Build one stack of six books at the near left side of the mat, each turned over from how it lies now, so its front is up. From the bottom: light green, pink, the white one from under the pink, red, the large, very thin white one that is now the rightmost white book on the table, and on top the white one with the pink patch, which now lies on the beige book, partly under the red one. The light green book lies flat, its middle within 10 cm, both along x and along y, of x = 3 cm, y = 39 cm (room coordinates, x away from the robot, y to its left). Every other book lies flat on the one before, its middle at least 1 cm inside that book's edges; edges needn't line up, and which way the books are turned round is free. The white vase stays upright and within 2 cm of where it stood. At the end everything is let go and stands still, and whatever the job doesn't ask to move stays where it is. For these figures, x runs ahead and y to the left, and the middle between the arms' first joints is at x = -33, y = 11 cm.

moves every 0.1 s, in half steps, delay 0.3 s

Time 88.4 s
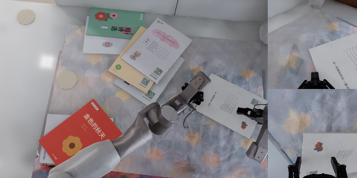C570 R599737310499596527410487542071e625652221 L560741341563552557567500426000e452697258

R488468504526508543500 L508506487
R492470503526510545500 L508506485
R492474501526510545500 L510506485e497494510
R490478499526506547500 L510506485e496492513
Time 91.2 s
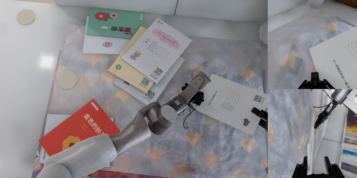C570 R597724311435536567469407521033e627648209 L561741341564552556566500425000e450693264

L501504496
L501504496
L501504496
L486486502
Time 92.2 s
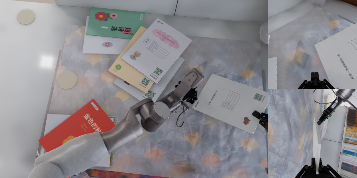C570 R597724311435536566469407521005e627648208 L552737342563555555566500425000e441693264

R430434491463508525496 L407458498504498497500
R408434488456508534496 L399460497e417498465
R397442485450510537496 L395462496502498498500e416494459
R389452483447510539496 L379464498
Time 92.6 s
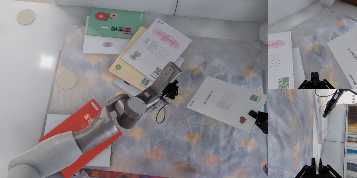C570 R589717309434540563480409538005e628644205 L533729342562555556567500425000e424692262

R389456485447510539496 L368462497502496500500
R389464483445510540496 L361464500
R387466485445510540496 L363464498
R387476483445508540496 L359466501504496499500e413446435
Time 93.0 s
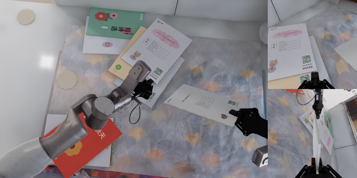C570 R568707307427543553509429570005e628641203 L509725341562555556568499426000e405689254

R385482483447508539496 L359466501e425442433
R387488483444510536496 L361468502
R386490479440510534496 L359470505502496502500
R386492479437508527496 L357472505
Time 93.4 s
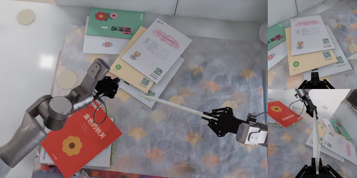C570 R543701304418539541534476591005e628645208 L477719340561555557569499428000e384675242

R386496479436506521496e478564549 L359472505
R385494483436506519496e471574556 L357474505503496504500e467404464
R384500481434508519496 L357474505e476402473
R384512479434506517496 L365476504
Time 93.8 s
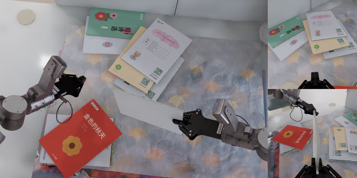C570 R521701300413540530542527587005e625654218 L449714340560555558570499429000e372657232

R384518481434506517496 L367480504501498504500
R385526483434508517496 L395486502
R386534481432506517496 L424490502
R388544479432506517496e412582538 L466492501
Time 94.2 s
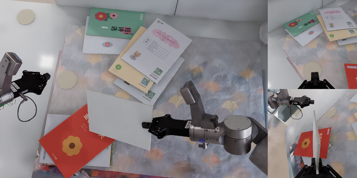C570 R498703297410541516542570558005e615669230 L421710340559555559572499430000e369639228

R390550480434508517496e407580527 L492494503
R407548482444506516496 L508494501
R428548487457504510496 L508494501
R459542493474504505496 L508494501
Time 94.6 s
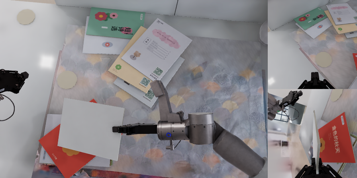C570 R478711294407536504536591521005e602681239 L410709340557557560572500431000e369632229

R479536495488502504496 L508494501
R494528499 L508496501
R498520498 L506496501
R500508498e491510491 L504498499
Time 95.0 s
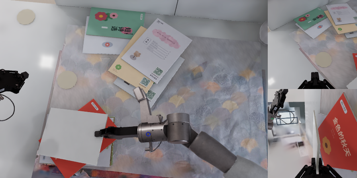C570 R466720292405530498530595495005e591690242 L410709340557557560572500431000e369632229

R497502496e493510491 L502498500
hold
hold
hold
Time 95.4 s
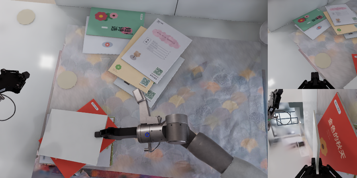C570 R465723292405530498530595494005e589691241 L411708340558556559572500430000e369632229

hold
R502512500496500488529
R504524499495500476529
R502524502496500472522
R502522500494498473505
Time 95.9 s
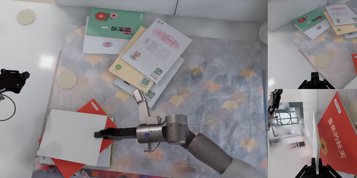C570 R465724292405531498531595493008e589691241 L411708340558556560572500430000e369632229

R502520500494498473500
R502522502496500472500e471508512
R516510496498500484500e489514489
R527496492
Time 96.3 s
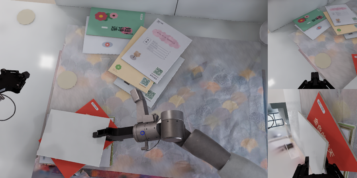C570 R467730292414550496550586489033e587690244 L411708340558556560572500430000e369632229

R543500492
R549502491
R547490490e528504468
R545482490e524504469
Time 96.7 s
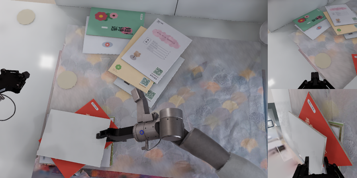C570 R472732291419558495558580488033e588691243 L411708340558556560572500430000e369632229

R524486495
R508498499
hold
hold
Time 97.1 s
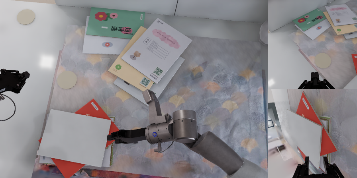C570 R480729290419558495558580488033e592691238 L411708340558556560572500430000e369632229

R505482505508494499537 L524506515
R510462511514490498537 L548512528
R520452532532482496525 L587512551
R528452545546472494507 L612512568
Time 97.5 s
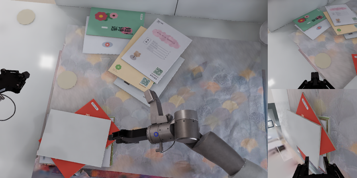C570 R480729289419558495558580489039e593690238 L411709341557557559572501430000e369635229

R536468558556466495500 L633506577505502491500
R539486563562464494500 L634508579505502495500
R538500561561464492500 L631516577501502496500
R536502562562460494500e533442534 L633518573
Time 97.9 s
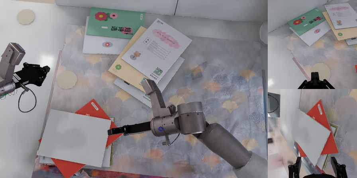C570 R484721295421562497560577521070e594686242 L428715350556558559572501430000e374661233

R545506565567456491500e548418540 L629520576e596562584
R555510567573454486500e545418536 L631522573502504498500e604550583
R555510565571454487500e532432526 L631524571
R551510562565458487500 L629526572
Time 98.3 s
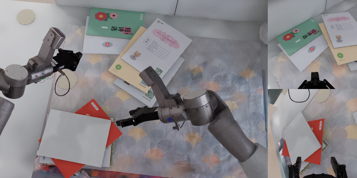C570 R490719307423564505551557564070e597681246 L454719366557557559571501430000e389678249

R549510562559458486500 L620536567
R547508564554456483500 L611544562500502500500
R548506570551454477500 L581548546
R546506571549452473500 L557544531
